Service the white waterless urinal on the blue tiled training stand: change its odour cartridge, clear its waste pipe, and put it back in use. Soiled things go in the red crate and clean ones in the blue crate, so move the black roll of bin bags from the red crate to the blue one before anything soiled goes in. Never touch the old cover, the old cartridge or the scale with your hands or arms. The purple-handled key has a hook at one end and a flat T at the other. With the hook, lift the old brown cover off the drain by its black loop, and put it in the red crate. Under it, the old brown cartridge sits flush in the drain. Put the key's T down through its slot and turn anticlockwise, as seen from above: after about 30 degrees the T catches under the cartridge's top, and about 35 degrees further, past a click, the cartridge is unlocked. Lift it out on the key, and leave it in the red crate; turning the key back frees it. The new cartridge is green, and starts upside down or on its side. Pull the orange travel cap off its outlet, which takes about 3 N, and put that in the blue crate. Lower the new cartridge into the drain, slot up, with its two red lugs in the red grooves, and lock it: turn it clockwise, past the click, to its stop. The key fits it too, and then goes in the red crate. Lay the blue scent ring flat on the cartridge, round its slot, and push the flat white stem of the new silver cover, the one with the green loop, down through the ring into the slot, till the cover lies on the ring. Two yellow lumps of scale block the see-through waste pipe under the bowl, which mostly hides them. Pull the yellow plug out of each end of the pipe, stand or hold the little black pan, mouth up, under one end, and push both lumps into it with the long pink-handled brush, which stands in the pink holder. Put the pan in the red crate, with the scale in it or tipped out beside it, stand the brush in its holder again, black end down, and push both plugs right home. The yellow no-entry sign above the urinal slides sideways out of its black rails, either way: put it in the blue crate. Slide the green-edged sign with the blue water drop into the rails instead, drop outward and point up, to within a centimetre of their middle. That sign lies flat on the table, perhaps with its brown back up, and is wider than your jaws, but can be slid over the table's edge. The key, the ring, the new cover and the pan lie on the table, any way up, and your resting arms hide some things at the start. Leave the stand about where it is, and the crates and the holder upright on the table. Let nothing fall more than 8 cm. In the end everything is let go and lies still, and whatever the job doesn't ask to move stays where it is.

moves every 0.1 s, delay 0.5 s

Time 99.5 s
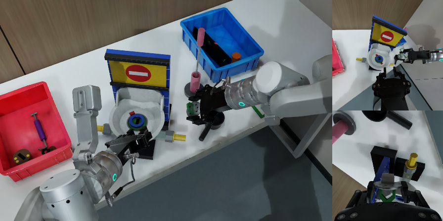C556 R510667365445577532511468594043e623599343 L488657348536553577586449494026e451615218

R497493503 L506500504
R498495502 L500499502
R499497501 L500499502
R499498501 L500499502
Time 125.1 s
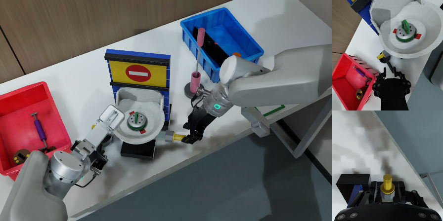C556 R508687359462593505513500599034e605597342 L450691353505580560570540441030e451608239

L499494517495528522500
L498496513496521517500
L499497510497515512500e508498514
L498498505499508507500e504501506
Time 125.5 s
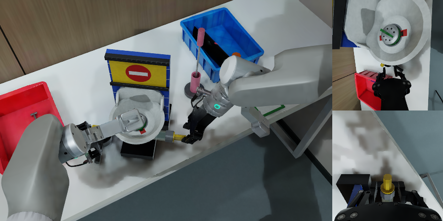C556 R508687359462593505513500599034e605597342 L449689358503585552532549419031e453603249

L500499502
hold
hold
hold
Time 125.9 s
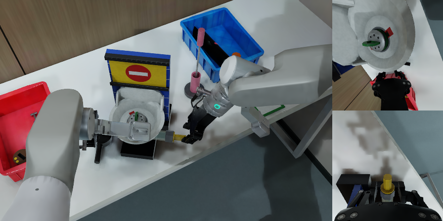C556 R508687359462593505513500599034e605597342 L448688363496588547491546412031e457599258

R498503500 L499503501
R497506500 L499506503
R497511499 L500510505
R497515499 L501512506
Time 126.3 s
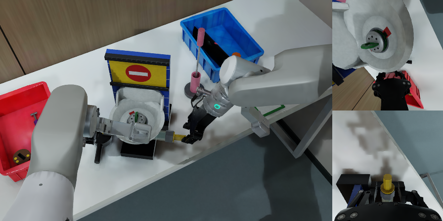C556 R507687359462593505513500599034e604597342 L448687363496588547489547412031e458600259

R496515499 L501513506
R496515499 L501513507
R497512498 L500510505
R498510498 L501507504
R499506499499500500466 L500504502499500500468
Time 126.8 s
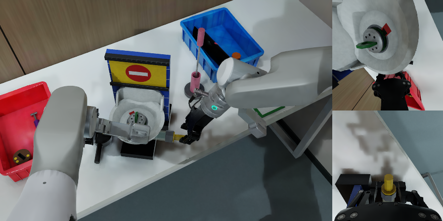C556 R506690360462592506513499599034e603598341 L448691365496588547489547412031e459601261

R501504498499500500466 L501502501499500500468
R501502499500500500479 L501500501500500500481
R501502499500500500486 L502500500500500500485
R502502499500500500486 L502500500500500500485
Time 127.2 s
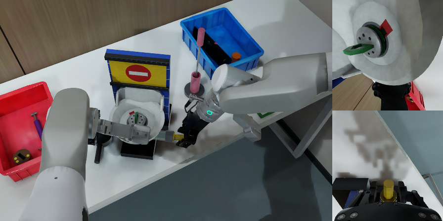C556 R504694360462592506513499599034e600600340 L447695367496588547489547412031e462604264

R502502499500500500486 L502500500500500499485
R501502499
R501502499
R501501499
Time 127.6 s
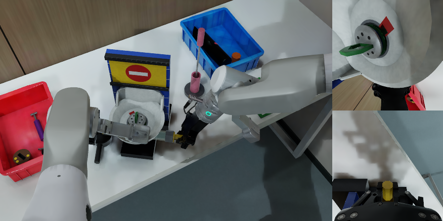C556 R504694360462592505513500599015e600601340 L447695367496588547489546412016e463604265

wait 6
R504501499 L498501501
R507501499 L495501501
R510501499 L490500501
R511501499 L486500501
R517502501499500497490 L480498499
R523502504499501494490 L478495497
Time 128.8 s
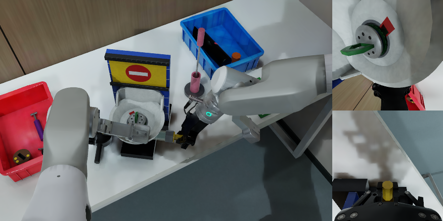C556 R504694360462592506513499599015e601601340 L447695367497588547489546412015e464604265

R528504518498502484490 L480488487
R531507530497503476490 L480482478500498503490
R513510525500502485490 L481484477499498503490
R500514514502501496490 L487487484
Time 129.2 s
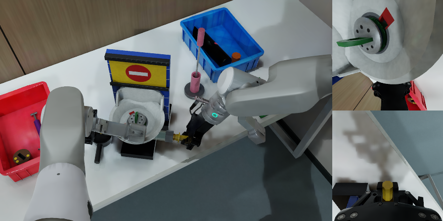C556 R511696359465594504513501599015e601600340 L445695368499588547489546412015e463604264

R498512504 L493490495
R498505501e494497498 L492495499
R496499502501500501519e496494499 L494497500
R497499502501499501519 L494497501
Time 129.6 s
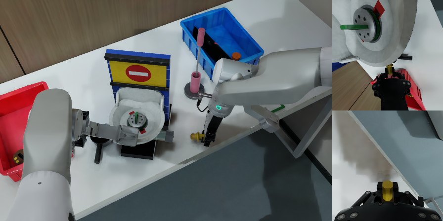C556 R522702366489599501516500599015e595599339 L441690360497589546489545412015e458601260

R497498501501499501515 L493497501
R497497502501500501505 L493497501
R497497503 L495498501
R497497502 L497499500
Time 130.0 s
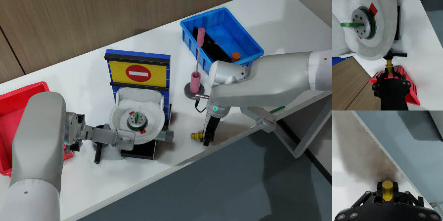C556 R522704367489599501517500599017e592600338 L441689359497589546489546412015e456599257

R497497502 L498499500
R498497502
R499498502
hold
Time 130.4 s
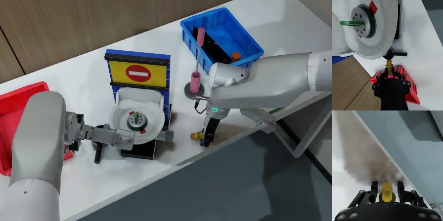C556 R522705366489599502516500599033e592599338 L439688360496589546489546412015e456599257

hold
hold
R500489500
R501479500
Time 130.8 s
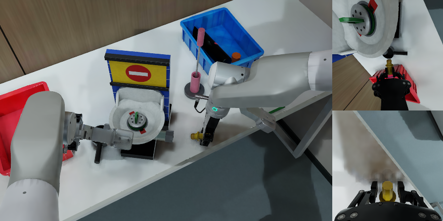C556 R521704367488599502516500599033e592599338 L439688360496588546489546412015e456599257

R500465509502504503500
R500457516504509506500
R499452527507516510500e530478510
R497453532508520513500e531482508
R498453537510521513500
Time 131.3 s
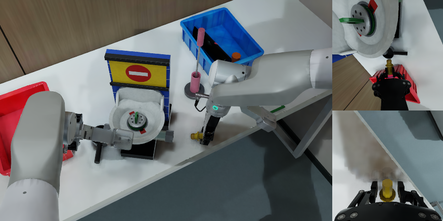C556 R521700367488599502516500599033e595597339 L439688360496588547489546412015e456599257

R498454535509522514500
R497454534509522515500
R497454535509522514500
R497455534509521514500
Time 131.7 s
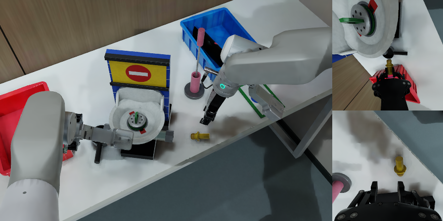C556 R521682377477596515538495592033e605590342 L439688360496588547489546412015e456599257

R497454534510521514500
R499464527507517511500
R497474519505512508500
R499488510502506503500
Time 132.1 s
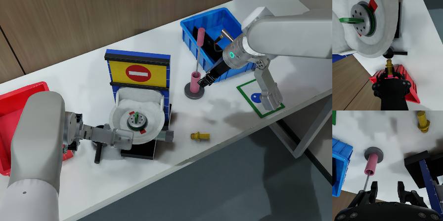C556 R520663393467586538568494573033e614587344 L439688360496588547489546412015e456599257

R499497502
hold
hold
hold
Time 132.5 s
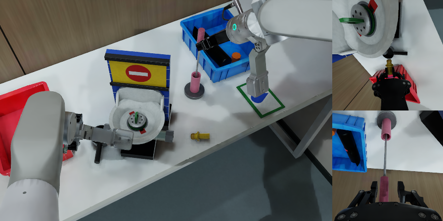C556 R519647405466575556585500553033e617586344 L439688360496588547489546412015e456599257

R498504502
R496507505
R494513508500501500500
R494518510
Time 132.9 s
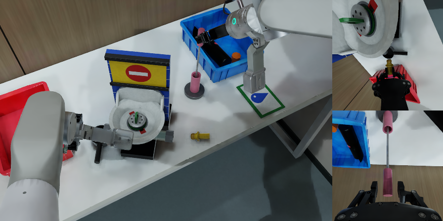C556 R519646405466575557586500552033e616586344 L439688360496588547489546412015e456599257

R496517508
R498513506500501500500
R499508503500501500468
R500505500500500499467
R500503500500500499479
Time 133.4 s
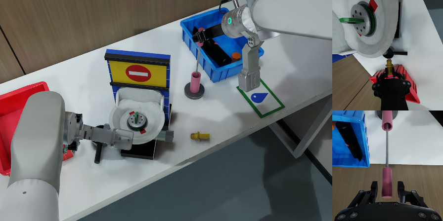C556 R516649409466575557586500551033e613587344 L439688360496588547489546412015e456599257

R500503499500500500484
R501503499500500500484
R502504499500500499484
R502503500
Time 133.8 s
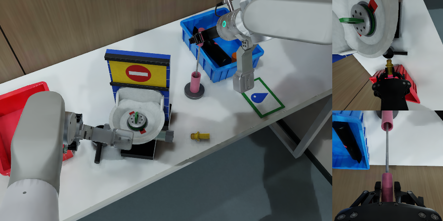C556 R515652410466574558587500550017e611588343 L439688360496588547489546412015e456599257

R501503500
R501503500
R501503500
R501503500
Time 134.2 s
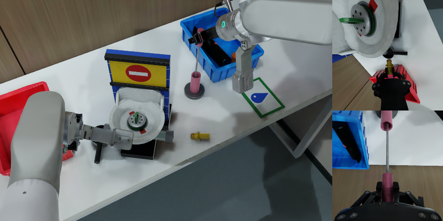C556 R515652410466574558587500550017e611588343 L439688360496588547489546412015e456599257

R501503500
R502503499
R502503499
R501503499
R502503500
R501502500
R501502500
R501503499
R501491499
R501479499
R500460501
R497444503
R496442503501500503490
R495445502501500503490
R506468490498500511490
R514488477495499519490
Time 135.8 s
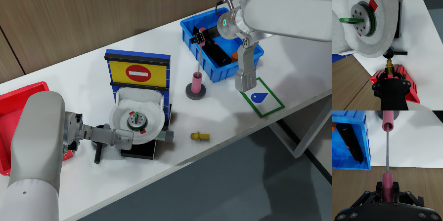C556 R517644410469576557587498550017e611584343 L439688360496588547489546412016e456599257

R527516466492499523490
R528528459490499527490
R534536458490500529490
R535535461491501530490e571534466
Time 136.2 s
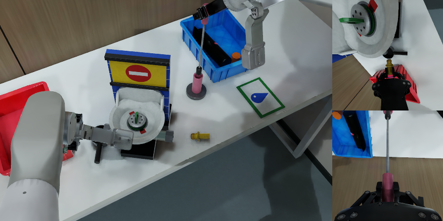C556 R518630407461574555586508550017e622583342 L439688360496588547489546412016e456599257

R538538463490502530490e562528461
R540539466490504531490
R541541468492506530490
R541546468492508529490
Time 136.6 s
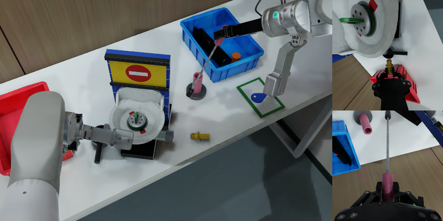C556 R529641393437562546577543548017e645590337 L439688360496588547489546412016e456599257

R535550467492512528490
R531554468492515525490
R522555463492517523490
R518555464493519521490
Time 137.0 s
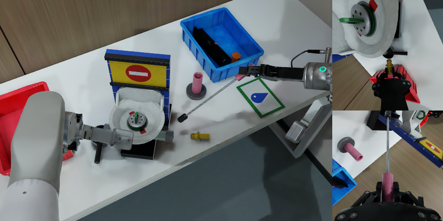C556 R544656379416532544549579537017e665602325 L439688360496588547489546412016e456599257

R507549467494517518490
R500543473495516516490e473562462
R492520488498510509490e481539473
R488506499500504502490
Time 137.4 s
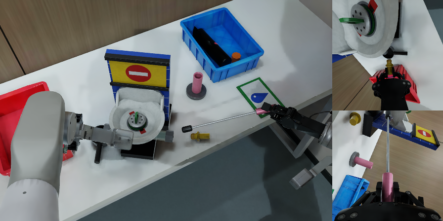C556 R558676366420504560520596520017e664616317 L439688360496588547489546412016e456599257

R492494509
R495493507
R498493507
R498493507
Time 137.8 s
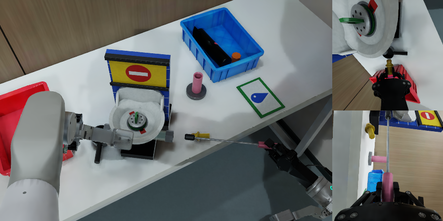C556 R558694353434495575502600509017e656636309 L439688360496588547489546412016e456599257

R498493506
R498493506
R499495504
R499497502
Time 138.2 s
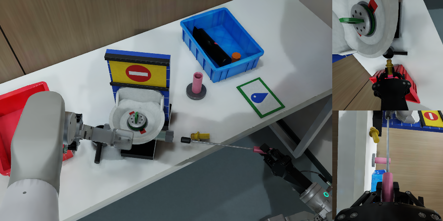C556 R557694354434494575502599510017e654639307 L439688360496588547489546412016e456599257

R500498501
hold
hold
R496499501499498501490
R491499501499496501490
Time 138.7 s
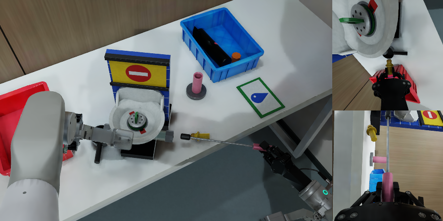C556 R556693355435493576502599511017e654639307 L439688360496588547489546412016e456599257

R488501501
R486502501
R483502500
R483502501
R477501502
R471501503
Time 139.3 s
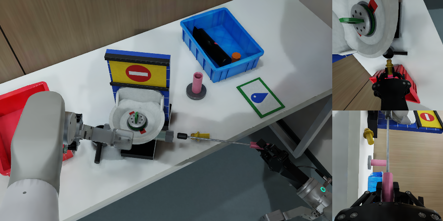C556 R553692356433492574500599511017e652639308 L439688360496588547489546412016e456599257

R468501503
R468501503
R468501503
R467501503
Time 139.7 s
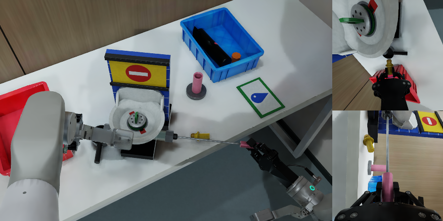C556 R544692357433492574500599510017e646642309 L439688360496588547489546412016e456599257

R467501503
R468501503e476508497
R474501503e481506496
R481501503
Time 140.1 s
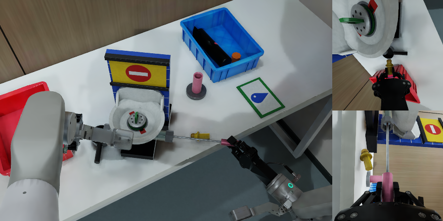C556 R531692358433492574500599510017e636646310 L439688360496588547489546412016e456599257

R485501502
R486500502
R486501502
R486501502
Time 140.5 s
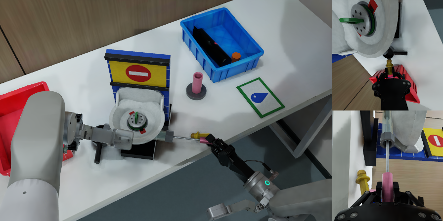C556 R519692360432492573500599511017e627648310 L439688360496588547489546412016e456599257

R486501502
R486501502
R486501502
R486501502
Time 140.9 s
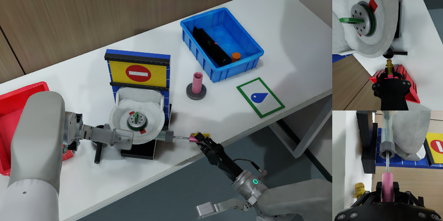C556 R513692360432492573500599511017e621649309 L439688360496588547489546412016e456599257

R489501502
R492501502
R496501501
hold
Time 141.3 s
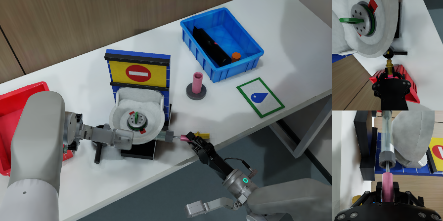C556 R508692361432492573500599511017e617649309 L439688360496588547489546412016e456599257

hold
hold
hold
hold
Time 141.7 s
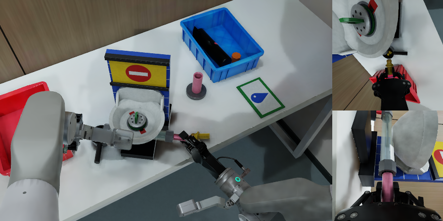C556 R504692361432492573500599511017e613650308 L439688360496588547489546412016e456599257

hold
R514501499
R528501497
R546502494
R555501491499500499490
R559502491
R559502491
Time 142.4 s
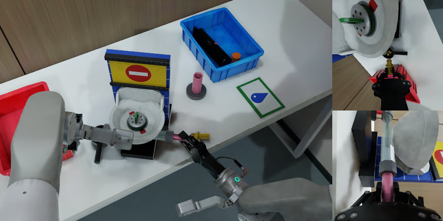C556 R508692361432492573500599510017e619649309 L439688360496588547489546412016e456599257

R558503490
R558503491
R555502492
R551502492
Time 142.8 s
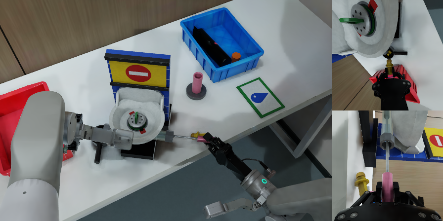C556 R529692359432493573500599510017e635646309 L439688360496588547489546412016e456599257

R533484497500501492490
R518466502499501484490
R497446510500500480490
R485439516501501476490e513453528
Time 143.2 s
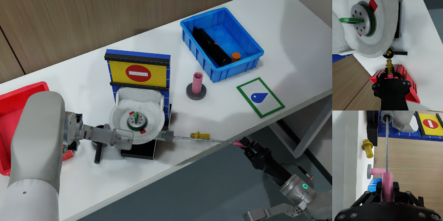C556 R552692356432493573501600510017e652638309 L439688360496588547489546412016e456599257

R475436523501502477490e498459531
R473438529500503474490e485460537
R467434537501503472490e472460542
R464430543502504469490e459458546
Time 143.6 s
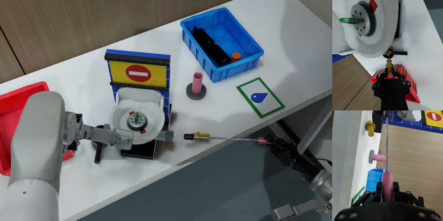C556 R558682358434510574523597508017e661627313 L439688360496588547489546412016e456599257

R459427548502503466490e446456548
R457423553502503463490e434451547
R457422559502503462490e425446542
R457424561501501464490e420442532
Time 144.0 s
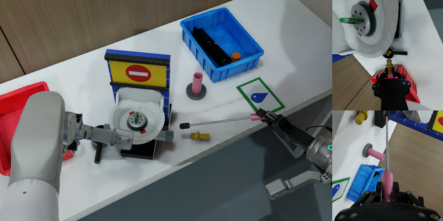C556 R549665366441529575550586506017e658613325 L439688360496588547489546412016e456599257

R458436558499498471490e425447517
R465459555494498471490
R469473552492498472490
R471480549492498474490
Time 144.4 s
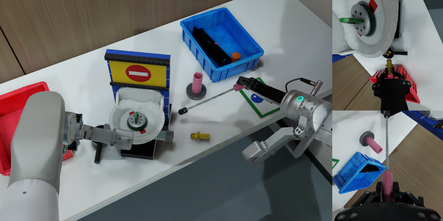C556 R533645385465558574587549502017e636597338 L439688360496588547489546412016e456599257

R485497529496500485490e442483482
R495508512499501495490e475490490
R503505506
R503503503
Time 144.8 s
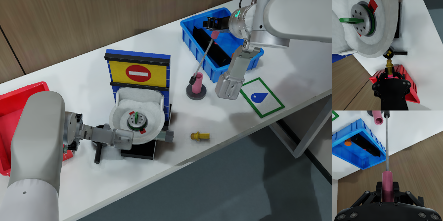C556 R519630406490574566599509505017e606582342 L439688360496588547489546412016e456599257

R501501502
R502501501
hold
hold
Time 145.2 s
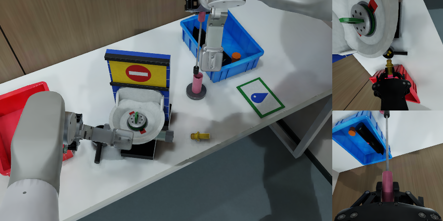C556 R516631411497577564600500505017e592577338 L439688360496588547489546412016e456599257

hold
hold
hold
hold
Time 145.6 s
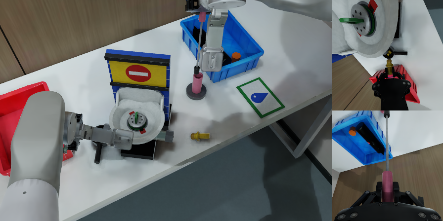C556 R516631411496577564600501505017e592577338 L439688360496588547489546412016e456599257

hold
R502502499501501500490
R505505497502502501490
R505511497
R503516498e502497500
R501519499e498497499
R500516501
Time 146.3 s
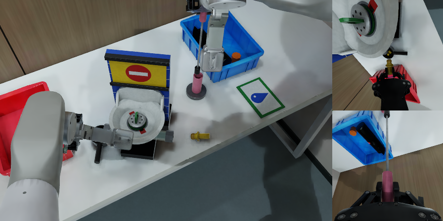C556 R517631411497576565600501504017e593577338 L439688360496588547489546412016e456599257

R499523499
R499530498
R499530498
R500526498
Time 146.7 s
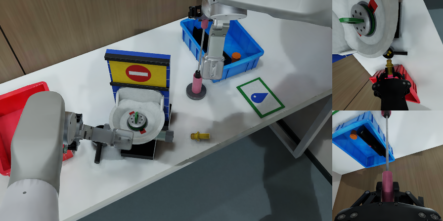C556 R518637411497575566600502502017e594578339 L439688360496588547489546412016e456599257

R500517499e495500498
R500511499e495496498
R499502501
hold
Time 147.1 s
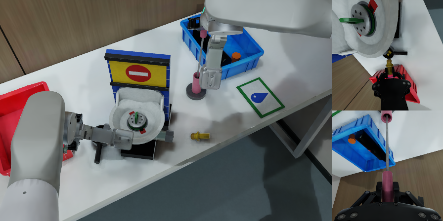C556 R518646410497575566600502503017e593580339 L439688360496588547489546412016e456599257

R499502499
R499502499
R499502499
R499502499
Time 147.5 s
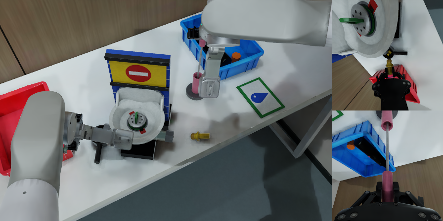C556 R518651411497575566600501503017e592581339 L439688360496588547489546412016e456599257

R500501499
R500501498
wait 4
R500501499500500500520
R500501499500501500520
R500501500500501500516
R500498501501500500505
R501498501
R501499502
